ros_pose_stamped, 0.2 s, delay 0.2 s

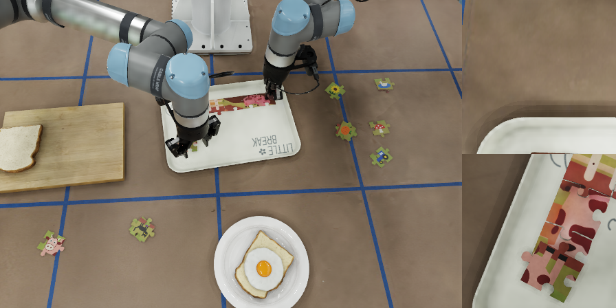R 487 -65 59, -1 0 -100, -48 88 0, 60. L 303 163 17, 0 0 -100, 99 11 0, 0. Camera 852 -40 828, -41 8 -91, 8 100 5
right_pose: {position: {x: 0.4871, y: -0.0653, z: 0.0594}, orientation: {x: 0.250, y: -0.968, z: 0.000, w: 0.003}}
right_gripper: {position: 0.0598}
left_pose: {position: {x: 0.3027, y: 0.1631, z: 0.0172}, orientation: {x: 0.666, y: 0.746, z: -0.001, w: 0.000}}
left_gripper: {position: 0.0000}

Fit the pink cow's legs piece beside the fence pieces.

right_pose: {position: {x: 0.5059, y: -0.0827, z: 0.0594}, orientation: {x: 0.022, y: -1.000, z: 0.003, w: 0.002}}
left_pose: {position: {x: 0.3030, y: 0.1654, z: 0.0163}, orientation: {x: 0.666, y: 0.746, z: 0.001, w: -0.002}}
